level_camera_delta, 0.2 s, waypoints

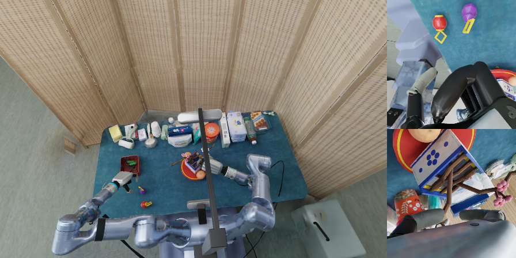R 42 1112 500, -42 66 62, -89 -43 -14, 19, tips -8 94 115, -23 119 144, -32 80 99, -43 85 79, -59 88 69. L -351 1137 355, 60 78 -21, 14 15 98, 51, tips 16 87 128, 33 135 145, 27 81 76, 46 85 70, 60 86 57. Camera 1324, -1 84 54, 100 2 0

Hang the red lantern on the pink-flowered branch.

R500500500500500500507t500500499i500499500l500500500 L510551447476505484506t500500500i500500500l500500500
